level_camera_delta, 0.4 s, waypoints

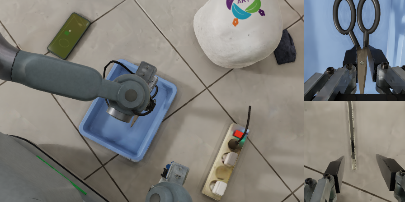R 35 1040 -47, 0 100 0, 92 0 -38, 47. L -26 1048 234, 8 98 16, 89 0 -45, 14. Camera 1102, 0 98 22, 100 0 0

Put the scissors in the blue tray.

R500500500500500500501 L516499499499497500486
